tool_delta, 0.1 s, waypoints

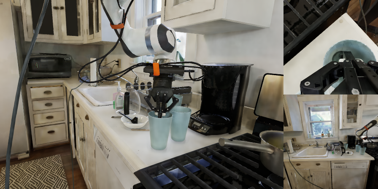R 71 225 609, -7 91 -40, -98 1 19, 3. Camera 337, 1 21 98, 100 -3 0

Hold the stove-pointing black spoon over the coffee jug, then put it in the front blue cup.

R499499498500499500497
